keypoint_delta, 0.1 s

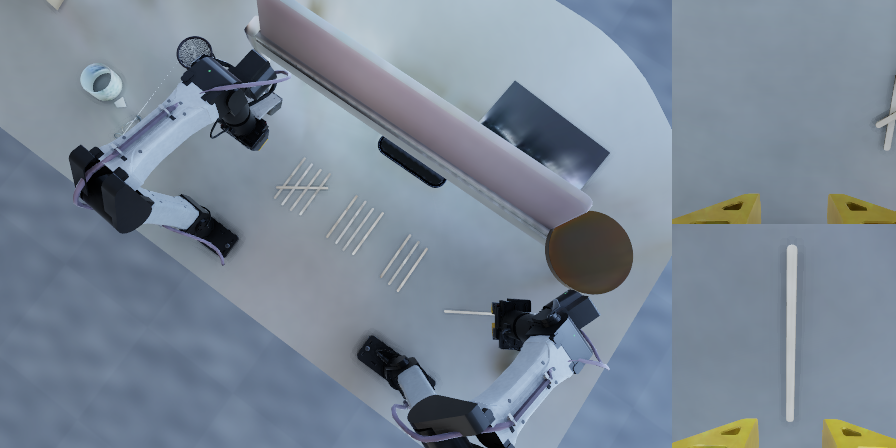R 365 853 -118, -1 100 0, -4 0 -100, 22. L -199 808 297, -1 100 -1, 81 0 -59, 23. Camera 964, -1 99 12, 100 1 0

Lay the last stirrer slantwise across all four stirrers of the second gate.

R495510500499500504499500495 L500500500503500497496500502
